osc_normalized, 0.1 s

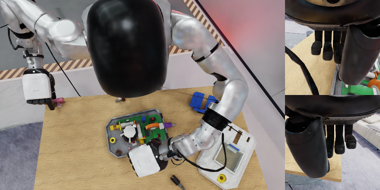R -18 -341 212, -1 0 -100, 99 10 -1, 14, tips 5 98 210, -9 157 198, -14 78 131, -32 80 122, -51 87 115. L 223 10 220, -59 6 -80, -16 97 19, 23, tips -58 -99 196, -70 -167 185, -50 -79 119, -66 -79 108, -83 -84 96. Camera 295 -6 895, -39 5 -92, 13 99 0

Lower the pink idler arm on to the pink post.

[0.000, 0.000, 0.000, 0.000, 0.000, 0.000, 1.00, 0.000, 0.000, 0.000, 0.000, 0.000, 0.000, 0.000, 0.000, 0.000, 0.000, 0.000, 0.000, 0.000, 0.000, 0.000, 0.002, -0.001, 0.008, 0.000, 0.000, 0.000, 0.40, 0.000, 0.000, 0.000, 0.000, 0.000, 0.000, 0.000, 0.000, 0.000, 0.000, 0.000, 0.000, 0.000, 0.000, 0.000]
